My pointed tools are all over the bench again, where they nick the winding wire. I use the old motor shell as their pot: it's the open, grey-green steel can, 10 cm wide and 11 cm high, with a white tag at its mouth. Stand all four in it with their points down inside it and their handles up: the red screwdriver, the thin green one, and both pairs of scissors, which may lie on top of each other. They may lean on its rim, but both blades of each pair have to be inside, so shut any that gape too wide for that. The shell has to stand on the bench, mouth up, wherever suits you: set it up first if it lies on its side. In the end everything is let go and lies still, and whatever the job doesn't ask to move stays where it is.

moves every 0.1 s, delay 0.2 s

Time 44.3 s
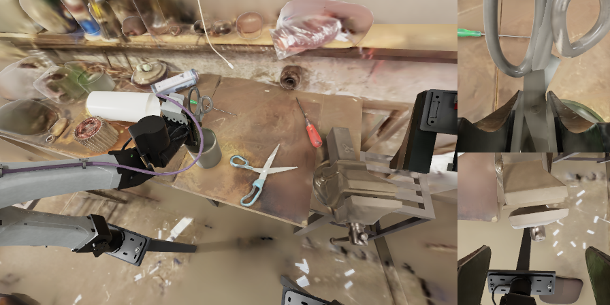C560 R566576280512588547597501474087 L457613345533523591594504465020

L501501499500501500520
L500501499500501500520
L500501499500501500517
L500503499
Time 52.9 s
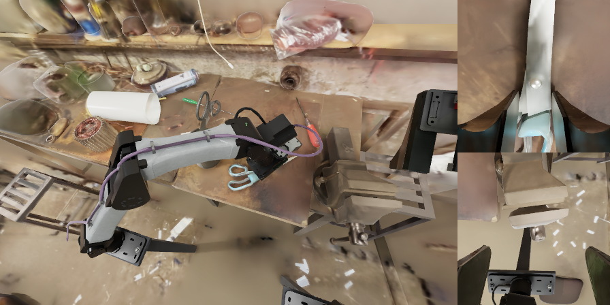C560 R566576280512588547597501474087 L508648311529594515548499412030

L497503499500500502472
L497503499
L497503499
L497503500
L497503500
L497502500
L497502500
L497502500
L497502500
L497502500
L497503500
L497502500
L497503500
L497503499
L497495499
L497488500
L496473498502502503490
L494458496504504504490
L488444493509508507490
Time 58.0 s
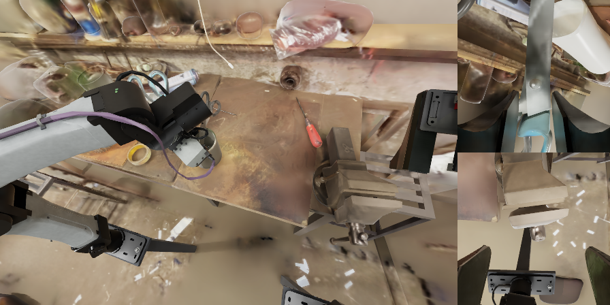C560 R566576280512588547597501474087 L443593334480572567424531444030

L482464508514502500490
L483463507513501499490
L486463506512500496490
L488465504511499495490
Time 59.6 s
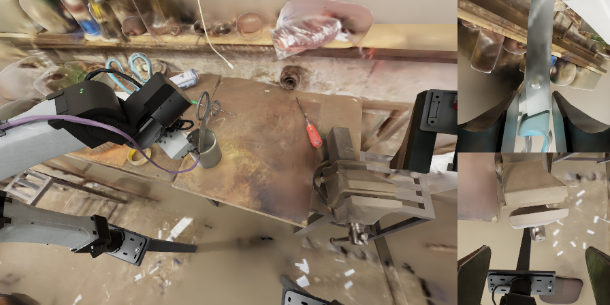C560 R566576280512588547597501474087 L437583337480561577421536451030

L502503500
L502503500
L502503500
L502503500
L502503500
L501502500
L501502500
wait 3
L503509498
L506518496
L509530494
L513537493
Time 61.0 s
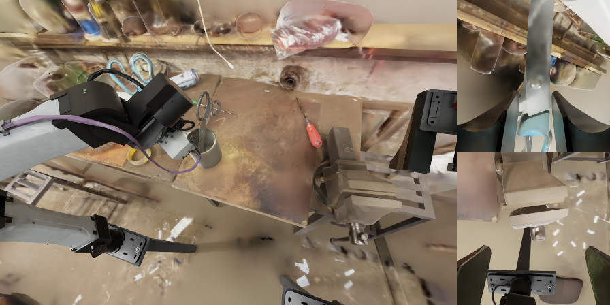C560 R566576280512588547597501474087 L437584337480561576421536450030

L516539492
L516539493
L515538493502500497490
L515537494503500497490
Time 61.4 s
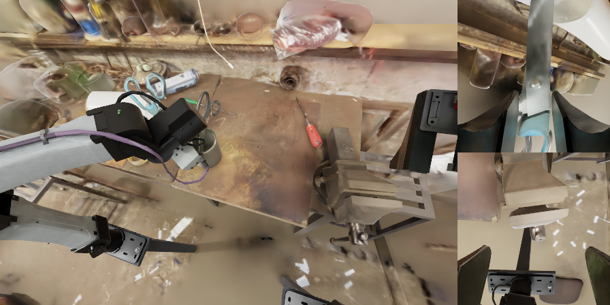C560 R566576280512588547597501474087 L440596334479563575420533450030

L514533494503499497490
L513530495503499497490
L510524496503499497490
L507520496502499498490
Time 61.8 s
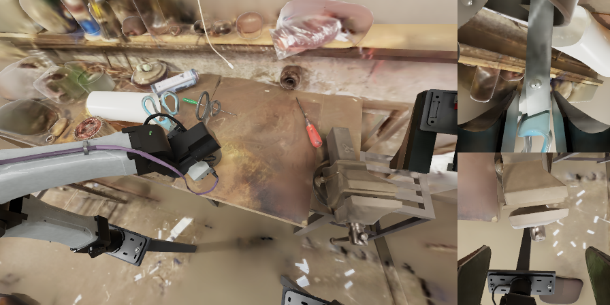C560 R566576280512588547597501474087 L445610332479563575420533450030

L505516497
L504514497
L501509497
L500505497
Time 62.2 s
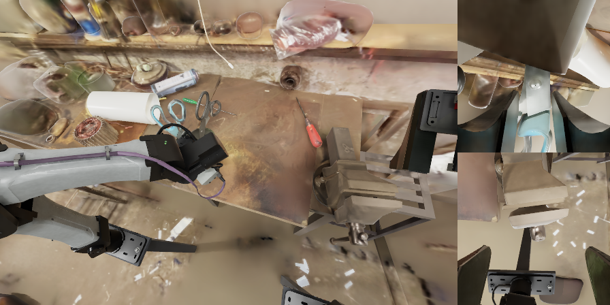C560 R566576280512588547597501474087 L447615331480563575421536450030

L498502497501500501520
L498502498501500502520
L498502498501501502517
L499503497
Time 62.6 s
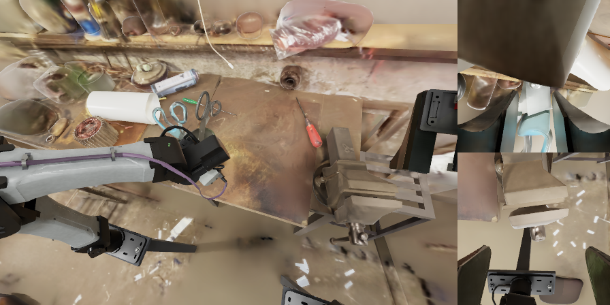C560 R566576280512588547597501474087 L447616331480562576422537450047

L499503497
L500502498
hold
R499506512500498499465 L501494491
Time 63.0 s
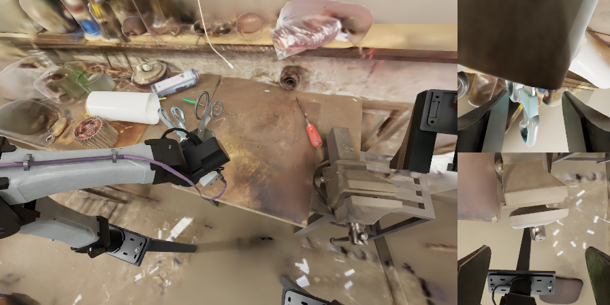C560 R566576280512588547597501474087 L447617331480561576421536450048

R499512523499497499465 L504487483
R499519535499495498479 L505477475499500499500
R501526543498495498500 L504467471499498498500
R502527544498496496500 L501461471499497496500
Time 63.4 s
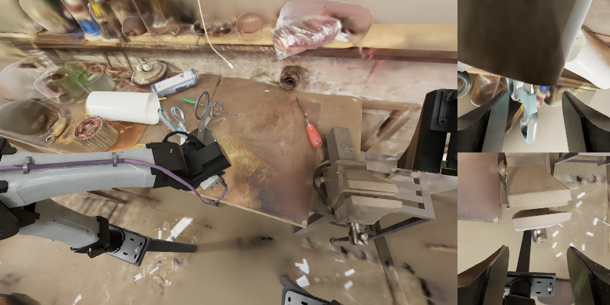C560 R565577283510588547597501477053 L449617328481561577420536452048

R503525544500496495500 L493460477496495493500
R502525544500496495500 L486460482494494490500
R503525544501497495500 L483459486492493487500
R502527545500497495500 L484461489490494484500
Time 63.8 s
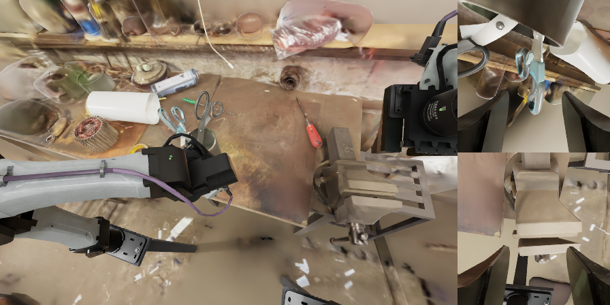C560 R563585295507589545599500484052 L453609320484563576422540452048

R501528544501497494500 L484466491489495484500
R500527543501496494500 L484471493488496484500
R500528543501496494500 L484473495487495484500
R500529543501496494500 L484473496487495483500
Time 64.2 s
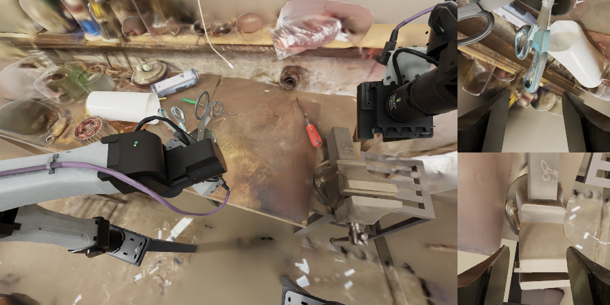C560 R562593307507590544599497490052 L451598317491568573430548447048

R500529543501496494500 L485473496488496482500
R499527543502496494500 L485474495488497482500
R499525544503495493500 L486473495488497481500
R499523545504495493500 L487473495488497481500
